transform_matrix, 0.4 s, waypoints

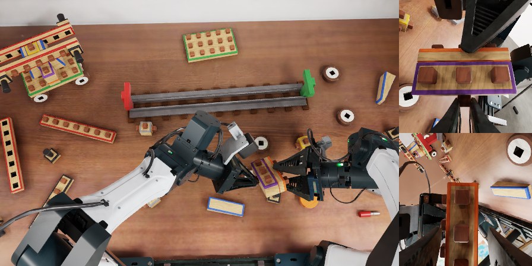R 202 -156 161, 13 90 -41, -58 -27 -77, 50. L 194 -87 156, -20 -85 -48, -76 -17 63, 13. Camera 31 29 898, 35 0 -94, -3 -100 -1
right matrix: 0.806 -0.578 0.126 0.202 -0.334 -0.269 0.904 -0.156 -0.489 -0.770 -0.409 0.161; gripper: 0.050
left matrix: 0.617 -0.761 -0.203 0.194 -0.491 -0.169 -0.855 -0.087 0.616 0.627 -0.478 0.156; gripper: 0.013

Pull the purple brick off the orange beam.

right matrix: 0.805 -0.578 0.132 0.204 -0.334 -0.257 0.907 -0.153 -0.490 -0.774 -0.400 0.160
left matrix: 0.614 -0.762 -0.206 0.195 -0.494 -0.167 -0.854 -0.087 0.616 0.626 -0.479 0.156; gripper: 0.000
